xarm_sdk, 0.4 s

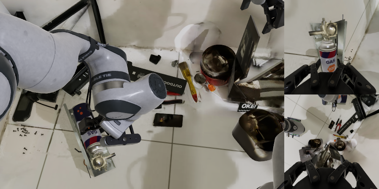R 421 -376 391, 0 1 -100, 98 21 0, 89. L 376 97 47, 16 56 -81, -12 83 55, 66. Camera -79 32 976, 51 -12 -85, -22 -97 0
right.set_servo_cartesian([421.2, -376.1, 390.6, 179.8, -0.3, 102.3])
right.set_gripper_position(850)
left.set_servo_cartesian([375.6, 97.3, 47.3, 145.8, 11.5, -179.1])
left.set_gripper_position(633)

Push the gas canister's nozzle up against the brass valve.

right.set_servo_cartesian([421.2, -376.1, 390.5, 179.8, -0.3, 102.3])
left.set_servo_cartesian([383.4, 86.7, 60.7, 149.4, 11.9, -178.5])
left.set_gripper_position(640)
